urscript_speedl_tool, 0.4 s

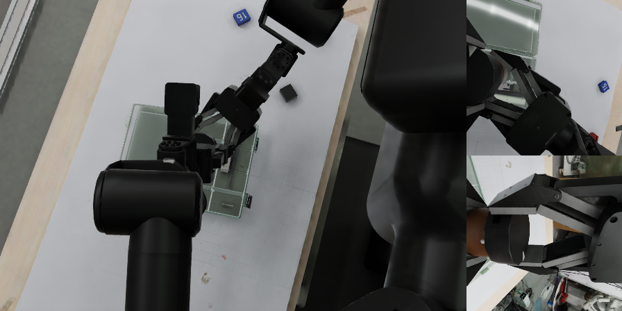R -55 961 239, -66 40 -64, -74 -20 64, 50. L -57 915 223, 13 90 41, 99 -10 -8, 59. Camera 1103, 0 97 23, 100 0 0

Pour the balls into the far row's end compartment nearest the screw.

speedl(in_tool([-0.002, 0.001, -0.001, -0.60, -0.01, 0.00]), a=5) # right
rq_move(184) # right
speedl(in_tool([0.000, 0.000, 0.001, 0.00, 0.00, 0.00]), a=5) # left
rq_move(160) # left
